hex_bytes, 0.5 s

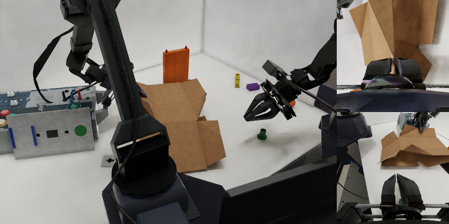R 233 479 691, -81 58 -12, -15 0 99, 0. L -83 478 799, 82 56 12, -55 83 -11, 3. Camera 586, 0 56 83, 100 0 0

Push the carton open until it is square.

7E678E9EF81E8017EBFFF80A81E80A8017F47F6FFF
